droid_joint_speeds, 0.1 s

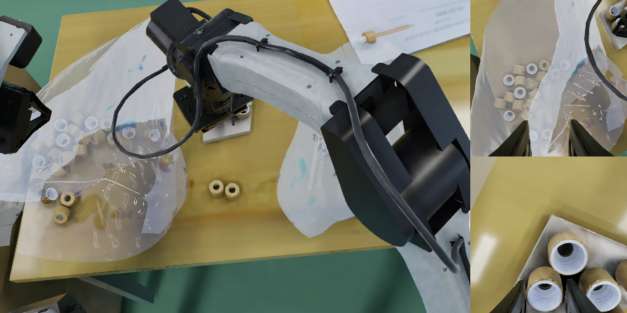R joints 45 129 102 -51 3 11, 349 80 25, 18 11 -98, 54 -84 1, 29. L joints 18 68 69 -68 18 35, 259 279 209, 45 -18 -87, -35 -94 1, 29. Camera 0 1 700, 38 6 -92, 3 -100 -5

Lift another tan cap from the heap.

[0.01, -0.07, 0.09, -0.14, 0.00, 0.01, 0.71, 0.00, 0.00, 0.00, 0.00, 0.00, 0.00, 0.71]
